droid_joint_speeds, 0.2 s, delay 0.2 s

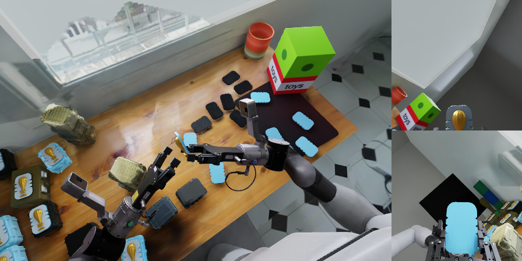R joints -11 25 -15 -119 73 26 34, 338 3 281, 37 87 32, 70 -3 -72, 49. L joints -74 67 118 -116 -124 -26 -51, 347 52 290, 36 -86 36, -69 1 72, 70. Camera 181 80 772, 37 -21 -90, -48 -88 1

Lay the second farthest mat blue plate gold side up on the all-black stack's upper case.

[0.00, 0.00, 0.00, 0.00, 0.00, 0.00, 0.00, 0.60, -0.03, -0.07, -0.03, -0.01, -0.02, -0.02, 0.08, 0.00]
